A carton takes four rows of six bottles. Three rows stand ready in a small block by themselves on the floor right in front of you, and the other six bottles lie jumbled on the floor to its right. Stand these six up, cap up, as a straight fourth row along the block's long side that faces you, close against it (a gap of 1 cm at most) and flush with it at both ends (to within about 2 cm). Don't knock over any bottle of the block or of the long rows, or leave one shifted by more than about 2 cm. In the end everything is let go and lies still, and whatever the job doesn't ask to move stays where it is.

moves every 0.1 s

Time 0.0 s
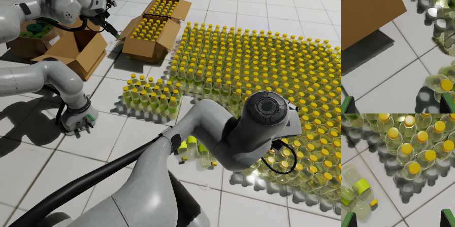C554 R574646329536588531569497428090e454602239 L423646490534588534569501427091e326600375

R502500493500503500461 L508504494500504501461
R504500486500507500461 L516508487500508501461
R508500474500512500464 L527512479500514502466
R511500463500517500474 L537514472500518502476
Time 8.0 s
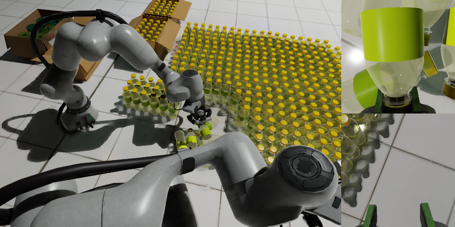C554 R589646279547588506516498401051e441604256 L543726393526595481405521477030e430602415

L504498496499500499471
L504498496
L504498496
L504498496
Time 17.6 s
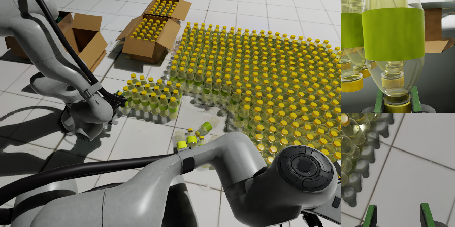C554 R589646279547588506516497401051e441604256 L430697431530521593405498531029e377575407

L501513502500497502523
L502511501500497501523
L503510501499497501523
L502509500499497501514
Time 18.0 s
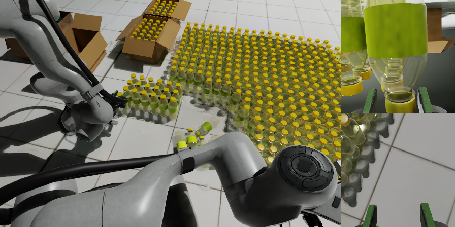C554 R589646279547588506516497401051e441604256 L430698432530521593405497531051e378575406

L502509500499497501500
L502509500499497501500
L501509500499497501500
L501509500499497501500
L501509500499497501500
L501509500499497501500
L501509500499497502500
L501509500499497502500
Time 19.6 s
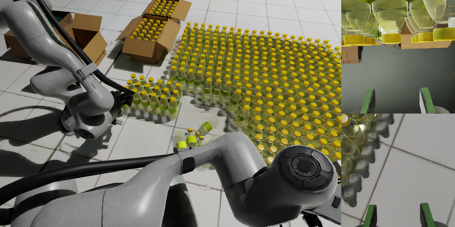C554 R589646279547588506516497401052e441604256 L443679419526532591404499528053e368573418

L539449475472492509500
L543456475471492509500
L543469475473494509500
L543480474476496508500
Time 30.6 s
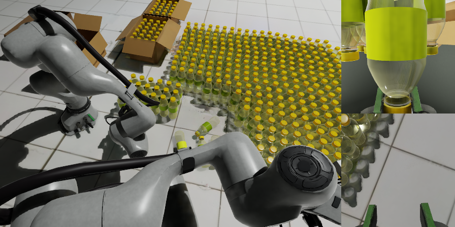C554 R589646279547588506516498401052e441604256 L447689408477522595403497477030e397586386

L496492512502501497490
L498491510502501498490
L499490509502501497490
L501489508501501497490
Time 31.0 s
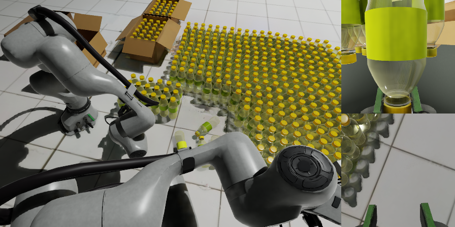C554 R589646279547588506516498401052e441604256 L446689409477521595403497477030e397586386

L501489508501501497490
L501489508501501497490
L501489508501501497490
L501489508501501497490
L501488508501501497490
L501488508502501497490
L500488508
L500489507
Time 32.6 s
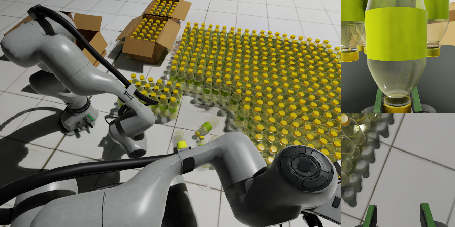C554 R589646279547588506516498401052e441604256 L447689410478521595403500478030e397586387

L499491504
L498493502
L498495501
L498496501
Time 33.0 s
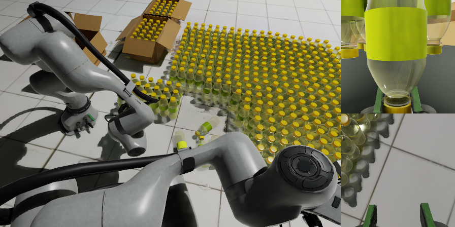C554 R589646279547588506516498401052e441604256 L447687411478522595402500478030e396585388

L499497500
L499497500
L499497500
L499497499
L497501513
L494505527
L493507531
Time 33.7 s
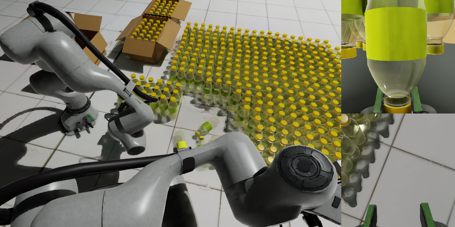C554 R589646279547588506516498401052e441604256 L446688414478519596402500478030e396584389

L492513535499500499490
L492517535
L494519529497501499490
L495519523
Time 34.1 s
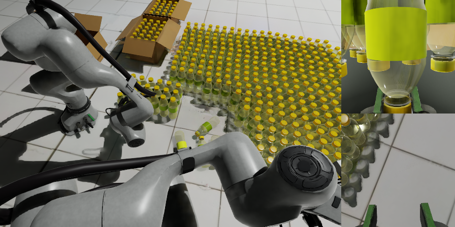C554 R589646279547588506516498401052e441604256 L443692425478520596403501477030e396583392

L497519514
L499519507
L501517503
L502516501
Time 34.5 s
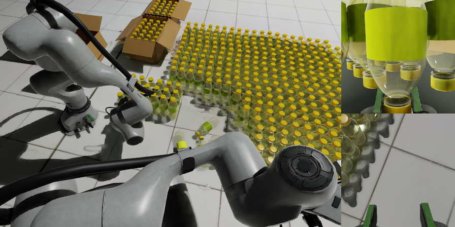C554 R589646279547588506516498401052e441604256 L442696427479522595402501478030e397583393

L503514500
L504513500
L504510500501500500522
L504508500501500500522
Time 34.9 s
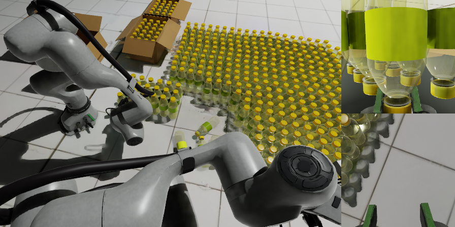C554 R589646279547588506516498401052e441604256 L442698427479522595402501478030e397584392

L504507499501500500522
L504507499500499500513
L503507499
L503507499
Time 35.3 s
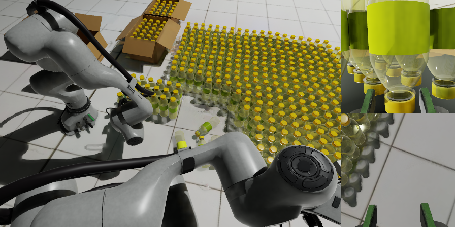C554 R589646279547588506516498401052e441604256 L442698428479522595402501478052e398584392

L503507498
L503507498
L503507497
L503507497
L503507497
L503507497
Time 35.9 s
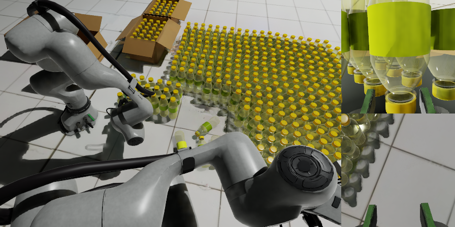C554 R589646279547588506516498401052e441604256 L442698428479521595402501478052e398584392

L504498493
L504488488
L505472480499500499500
L504457474498500500500
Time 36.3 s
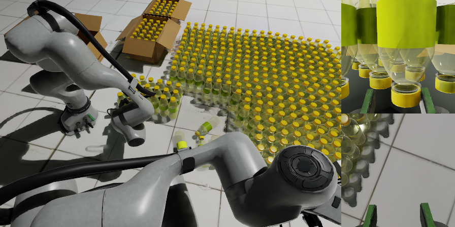C554 R589646279547588506516498401052e441604256 L444695426479521596402503478052e397584392

L511450468491501499500
L516448465484502499500
L524457466479502499500
L528465469477502499500
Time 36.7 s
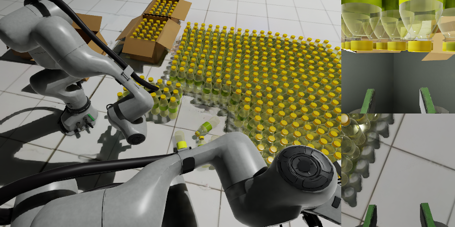C554 R589646279547588506516498401052e441604256 L452683416483533593402504481052e391579399

L524476476480501500500
L527489478480501500500
L532499478479502500500
L532504479480502500500
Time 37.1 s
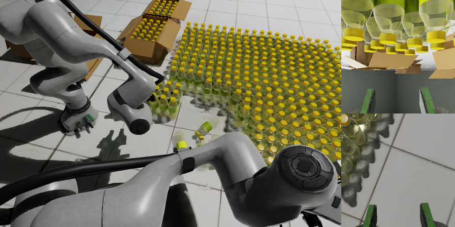C554 R589646279547588506516498401052e441604256 L462677411487550586402504483052e387577405

L535506479479503500500
L538507478478503500500
L535507480480503501500
L537508480480503501500
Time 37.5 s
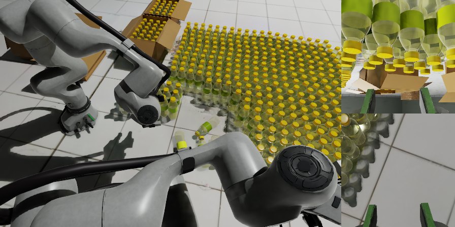C554 R589646279547588506516498401052e441604256 L472678406491563577401504485052e388577406

L539511479479503501500
L536512480480503501500
L539514480480503501500
L542516479480503501500
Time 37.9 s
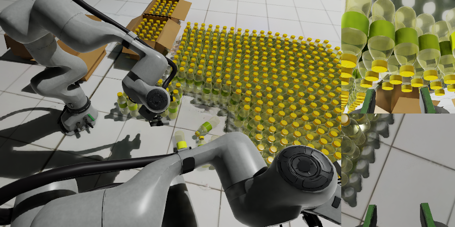C554 R589646279547588506516498401052e441604256 L484681401494578562401503487052e390577407

L539516480482503501500
L541518480481503501500
L543520479480504500500
L540519480482504500500
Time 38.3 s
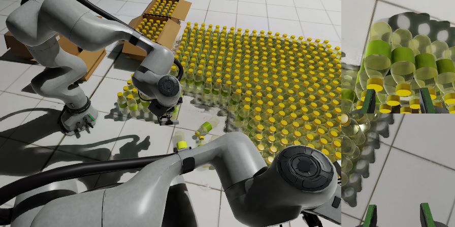C554 R589646279547588506516498401052e441604256 L495684397497589546401502489052e394579406

L541519481482504500500
L543521480481504501500
L540520481482503501500
L543522481481504500500
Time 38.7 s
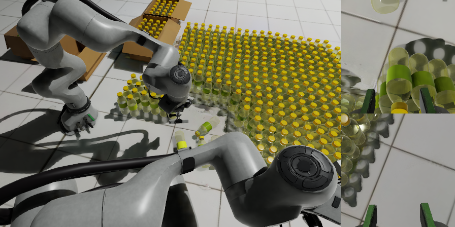C554 R589646279547588506516498401052e441604256 L506689393499596530400502491052e400581405

L544524480480504500500
L540522480482504500500
L541524480482504500500
L543526478481504500500
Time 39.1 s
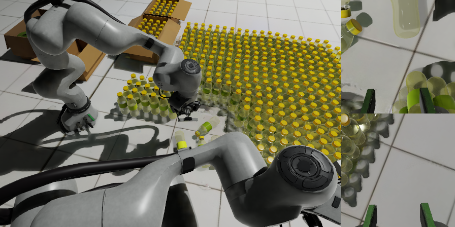C554 R589646279547588506516498401052e441604256 L516693390500599514400501493052e407585404

L540525479482504500500
L541529480481504500500
L542531479481504500500
L539529480482504500500
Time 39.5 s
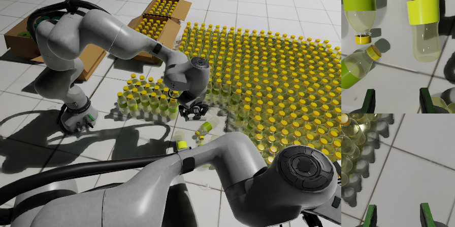C554 R589646279547588506516498401052e441604256 L527701385500600494400500496052e417591405

L539533481485503499500
L537534481488503499500
L534533480490502499500
L526526483493502500500
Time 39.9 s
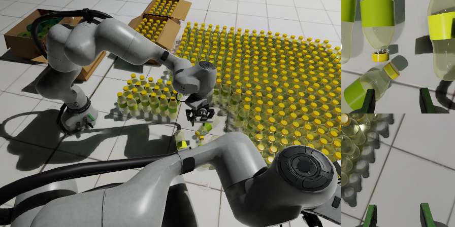C554 R589646279547588506516498401052e441604256 L535709382500599483400500498052e425598406

L521523485495502500500
L517521487496501500500
L514520487496501500500
L512519489497501500500
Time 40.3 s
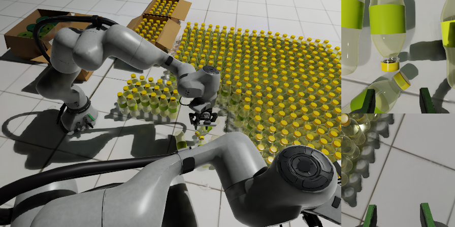C554 R589646279547588506516498401052e441604256 L539714380500598481400500499052e430603405

L511517490
L509515491
L508514491
L507514491
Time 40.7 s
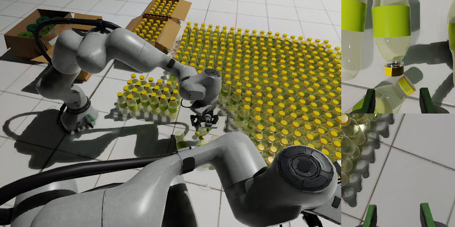C554 R589646279547588506516498401052e441604256 L541717379500598482400500499052e432606405

L506515491
L505514492
L505512493
L504509493
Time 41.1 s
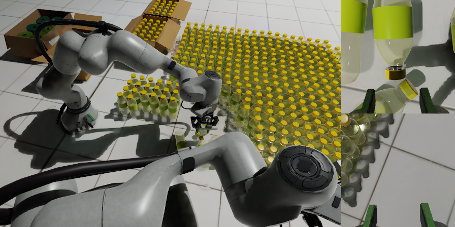C554 R589646279547588506516498401052e441604256 L541719379500598482400500499052e432607405

L504507493
L503506493
L503506493
L503506493
L503506493
L503506493
L502506494
L502507494
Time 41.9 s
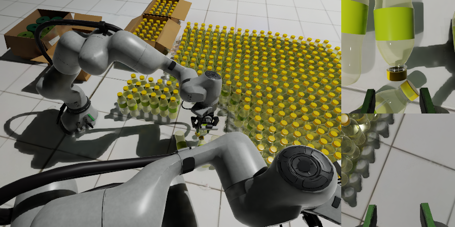C554 R589646279547588506516498401052e441604256 L542719379500598481400500499052e433608405

L502506495
L502505495
L502504495
L502504495
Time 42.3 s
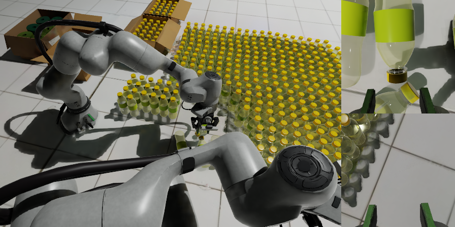C554 R589646279547588506516498401052e441604256 L542719378500598480400500499052e433608405

L502504497
L502503498
L501502500
hold
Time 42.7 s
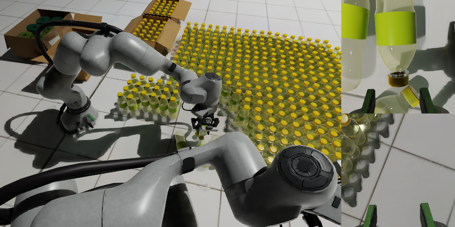C554 R589646279547588506516498401052e441604256 L542721377500598479400500499052e434609405

hold
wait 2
L500514496499499500500
L500529493498499499500
L500528494
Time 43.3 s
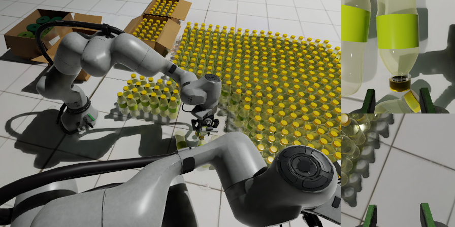C554 R589646279547588506516498401052e441604256 L543724376501598478400501499052e434610405

L499534495
L498534497
L499528497
L499524497
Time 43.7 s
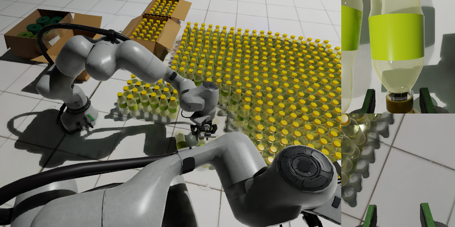C554 R589646279547588506516498401052e441604256 L542734375501597478400501498052e437615404

L500515498
L501509499
L501503499500500500460
L501500500500500500460
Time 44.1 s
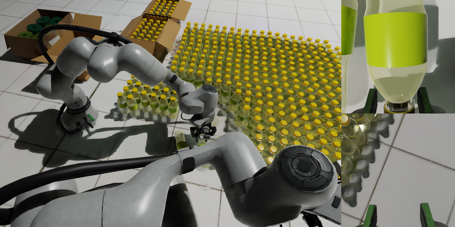C554 R589646279547588506516498401052e441604256 L542737375501597478400501498048e438617404

L501499500500500500460
L500499500500500500463
L500500500500500500470
L500500500500500500470
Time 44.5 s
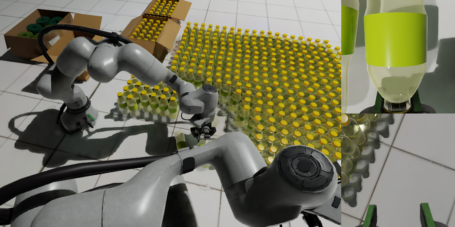C554 R589646279547588506516498401052e441604256 L542737375501597478400501498030e438617404

L500500500500500500470
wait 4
L498492500504498500490
L495484501507497501490
L492467503515495501490
L488451505522493502490
L483435511527491503490
